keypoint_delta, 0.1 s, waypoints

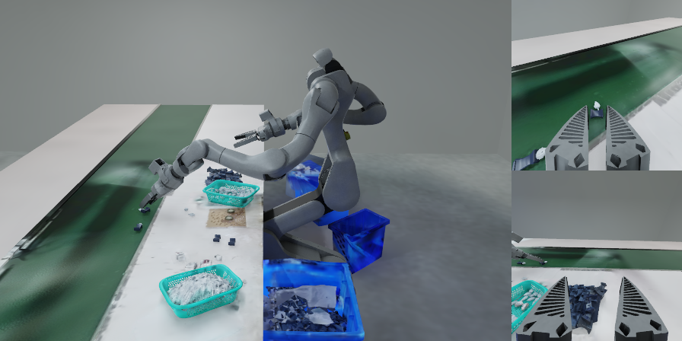R -93 634 2144, -94 35 0, 0 0 100, 119. L -443 775 1735, -61 70 37, 52 0 85, 41. Base. Camera 815, 0 34 94, 100 0 0

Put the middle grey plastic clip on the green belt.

R500500500500500504500500495 L536482483523499514513500533 B499501500
